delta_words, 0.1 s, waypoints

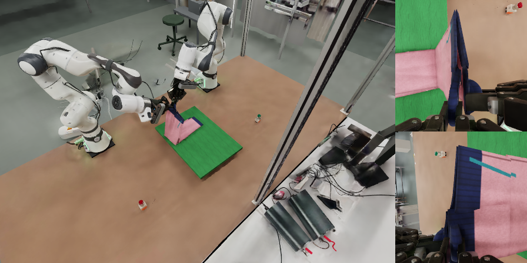R -163 881 942, 61 59 52, -45 80 -38, 14. L -141 876 971, -31 89 -34, -71 -46 -54, 12. Camera 1219, 0 76 65, 100 0 0

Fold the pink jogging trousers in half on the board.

R right 25 down 15 away 14 tipnear 3 tipleft 4 close 14 L right 21 down 15 away 18 tipnear 2 tipleft 1 close 12
